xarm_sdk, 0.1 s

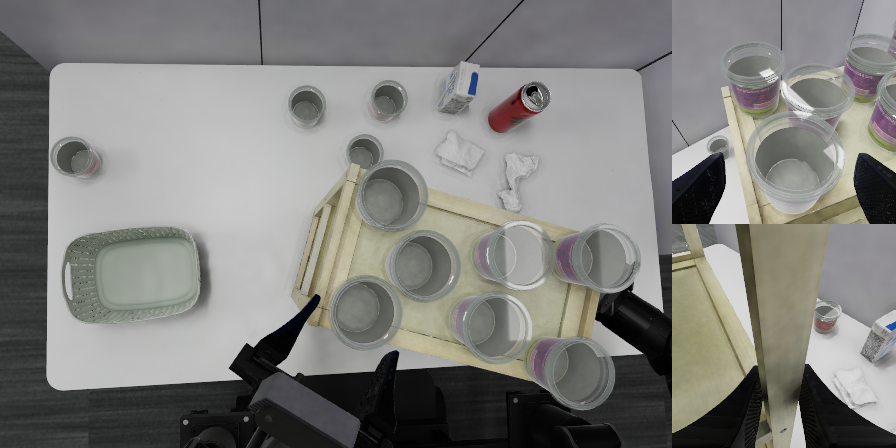R 321 -168 274, 63 65 -42, 72 -69 0, 21. L 242 129 497, 70 -52 -50, -59 -81 1, 79. Camera 307 189 935, 8 -11 -99, -2 -99 11
right.set_servo_cartesian([320.7, -167.7, 273.9, -179.8, -65.0, 46.0])
right.set_gripper_position(180)
left.set_servo_cartesian([241.5, 129.4, 497.3, 178.8, -60.1, -35.2])
left.set_gripper_position(669)

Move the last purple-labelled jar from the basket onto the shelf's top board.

right.set_servo_cartesian([320.5, -167.7, 273.9, -179.9, -64.9, 46.0])
right.set_gripper_position(138)
left.set_servo_cartesian([205.3, 156.1, 528.2, 176.9, -66.2, -35.0])
left.set_gripper_position(673)
